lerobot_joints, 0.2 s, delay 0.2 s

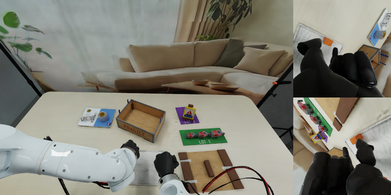R joints -79 -48 13 -118 -118 38 55, 311 -103 56, 25 -12 -96, -97 -7 -24, 38, tips -11 -129 194, -9 -174 193, -20 -127 109, -5 -129 101, 11 -125 93. L joints 25 -55 22 -116 61 39 -59, 318 94 58, -17 27 -95, 97 -11 -20, 37, tips -29 112 192, -29 158 187, -33 122 110, -15 126 104, -3 128 97. Camera 82 -11 704, 72 1 -70, 0 -100 -1
{"right_j1.pos": -79.1, "right_j2.pos": -48.1, "right_j3.pos": 12.9, "right_j4.pos": -117.8, "right_j5.pos": -118.1, "right_j6.pos": 37.6, "right_j7.pos": 55.4, "right_grip.pos": 39, "right_thumb_x.pos": -11.2, "right_thumb_y.pos": -129.5, "right_thumb_z.pos": 194.1, "right_index_x.pos": -9.0, "right_index_y.pos": -174.3, "right_index_z.pos": 192.8, "right_middle_x.pos": -19.6, "right_middle_y.pos": -127.0, "right_middle_z.pos": 109.5, "right_ring_x.pos": -4.9, "right_ring_y.pos": -129.2, "right_ring_z.pos": 101.3, "right_little_x.pos": 11.0, "right_little_y.pos": -124.5, "right_little_z.pos": 92.6, "left_j1.pos": 25.5, "left_j2.pos": -54.7, "left_j3.pos": 21.8, "left_j4.pos": -116.3, "left_j5.pos": 61.1, "left_j6.pos": 38.6, "left_j7.pos": -59.4, "left_grip.pos": 39, "left_thumb_x.pos": -28.8, "left_thumb_y.pos": 112.3, "left_thumb_z.pos": 191.6, "left_index_x.pos": -29.1, "left_index_y.pos": 158.3, "left_index_z.pos": 186.9, "left_middle_x.pos": -33.4, "left_middle_y.pos": 122.1, "left_middle_z.pos": 109.9, "left_ring_x.pos": -14.8, "left_ring_y.pos": 125.9, "left_ring_z.pos": 104.4, "left_little_x.pos": -2.9, "left_little_y.pos": 128.2, "left_little_z.pos": 97.2}

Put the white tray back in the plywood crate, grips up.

{"right_j1.pos": -79.4, "right_j2.pos": -49.1, "right_j3.pos": 12.5, "right_j4.pos": -114.4, "right_j5.pos": -117.0, "right_j6.pos": 39.0, "right_j7.pos": 52.8, "right_grip.pos": 43, "right_thumb_x.pos": -10.4, "right_thumb_y.pos": -130.2, "right_thumb_z.pos": 193.6, "right_index_x.pos": -9.0, "right_index_y.pos": -174.3, "right_index_z.pos": 192.8, "right_middle_x.pos": -19.7, "right_middle_y.pos": -127.1, "right_middle_z.pos": 109.4, "right_ring_x.pos": -5.0, "right_ring_y.pos": -129.3, "right_ring_z.pos": 101.2, "right_little_x.pos": 10.9, "right_little_y.pos": -124.6, "right_little_z.pos": 92.5, "left_j1.pos": 27.6, "left_j2.pos": -55.6, "left_j3.pos": 22.6, "left_j4.pos": -113.3, "left_j5.pos": 61.6, "left_j6.pos": 38.9, "left_j7.pos": -57.0, "left_grip.pos": 42, "left_thumb_x.pos": -27.9, "left_thumb_y.pos": 113.0, "left_thumb_z.pos": 191.4, "left_index_x.pos": -28.6, "left_index_y.pos": 157.7, "left_index_z.pos": 186.6, "left_middle_x.pos": -33.5, "left_middle_y.pos": 122.1, "left_middle_z.pos": 109.8, "left_ring_x.pos": -14.8, "left_ring_y.pos": 125.9, "left_ring_z.pos": 104.4, "left_little_x.pos": -2.9, "left_little_y.pos": 128.2, "left_little_z.pos": 97.2}
